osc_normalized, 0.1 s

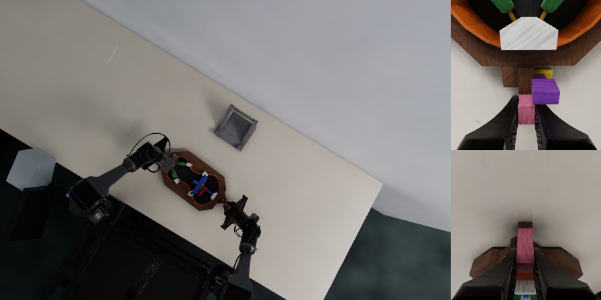R 280 -157 45, 5 50 -87, -99 11 0, 16. L 322 226 44, 0 9 -100, -99 11 1, 16. Camera 399 -84 1314, 7 5 -100, 50 -86 -1

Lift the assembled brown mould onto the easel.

[0.006, 0.003, 0.015, 0.000, 0.000, 0.000, 1.00, 0.011, 0.000, 0.014, 0.000, 0.000, 0.000, 1.00]
